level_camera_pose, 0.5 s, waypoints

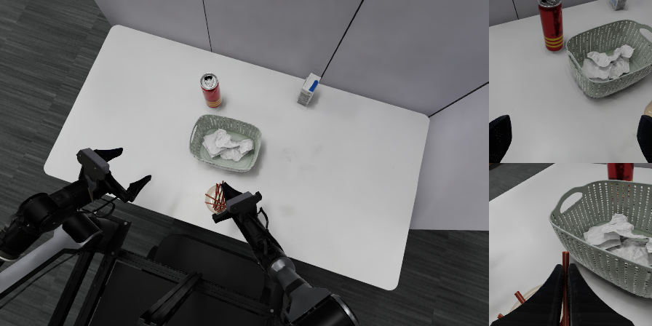R -58 808 107, -52 36 78, 85 26 45, 2. L -289 718 152, 53 62 58, 75 -1 -67, 99. Camera 945, 0 98 22, 100 0 0
R485702277448536578585526545002 L428680288553562558575499433099

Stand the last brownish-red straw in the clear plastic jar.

R486704274448539576585526545024 L428680288553562558574499433100
